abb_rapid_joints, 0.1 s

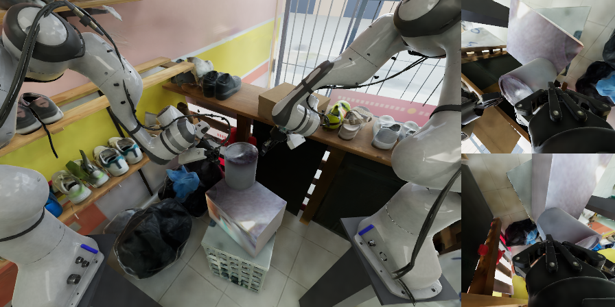R joints -16 43 40 -134 18 178 -49, 461 -183 -43, 2 47 -88, -68 65 33, 0. L joints -3 48 -42 -127 -40 187 26, 414 39 -38, 4 -52 -86, 27 83 -49, 0. Camera -235 0 624, 73 -3 -69, -6 -100 -2
T_ROB_R: MoveAbsJ [-16.0,43.2,40.1,-133.9,18.4,177.7,-48.6], vmax, fine, tool0;
T_ROB_R: g_MoveTo 0.0;
T_ROB_L: MoveAbsJ [-2.9,47.7,-42.4,-126.6,-40.5,186.8,25.8], vmax, fine, tool0;
T_ROB_L: g_MoveTo 0.0;

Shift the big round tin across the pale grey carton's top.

T_ROB_R: MoveAbsJ [-17.9,43.2,42.9,-136.1,24.2,182.1,-42.5], vmax, fine, tool0;
T_ROB_R: g_MoveTo 0.4;
T_ROB_L: MoveAbsJ [4.2,54.6,-49.9,-127.1,-43.3,194.4,22.1], vmax, fine, tool0;
